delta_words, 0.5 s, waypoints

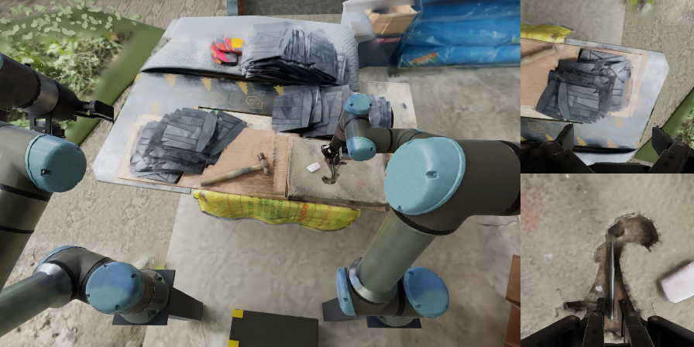R 306 900 584, 0 100 0, -100 0 4, 17. L -409 523 462, 0 88 47, -100 0 1, 88. Camera 935, 1 86 50, 100 -2 0

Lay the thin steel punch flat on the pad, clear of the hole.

R down 6 tipaway 0 close 17
